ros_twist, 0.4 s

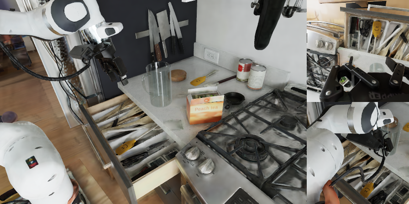R 349 120 239, 15 -21 -97, 3 98 -21, 88. Camera 37 -485 590, 50 66 -56, 76 -65 -9

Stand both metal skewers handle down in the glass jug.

twist: {linear: {x: 0.030, y: 0.081, z: -0.055}, angular: {x: -0.02, y: 0.05, z: 0.23}}
gripper: {position: 0.083}
